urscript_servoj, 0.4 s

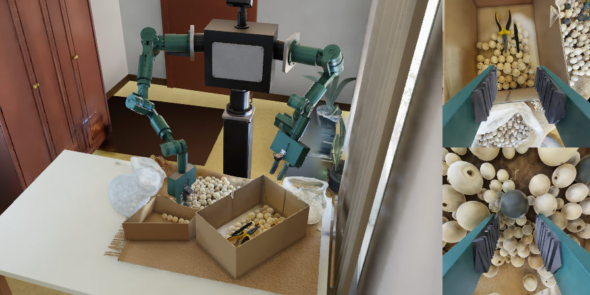R joints -41 87 38 -42 36 77 -24, 470 -151 31, 6 -4 -100, 94 -34 7, 37. L joints 42 108 -98 -102 7 123 29, 465 265 263, 34 -32 -88, -68 -73 1, 40. Camera 1853 384 1335, -80 -20 -56, -24 97 0
servoj([-0.7168, 1.5104, 0.6597, -0.7349, 0.6228, 1.3426, -0.4266]) # right
rq_move(138) # right
servoj([0.7345, 1.8764, -1.7108, -1.7798, 0.1173, 2.1487, 0.5035]) # left
rq_move(128) # left

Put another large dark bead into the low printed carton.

servoj([-0.7080, 1.5355, 0.6691, -0.6868, 0.6117, 1.3213, -0.4395]) # right
servoj([0.7371, 1.8773, -1.7089, -1.7750, 0.1185, 2.1506, 0.5036]) # left
rq_move(127) # left
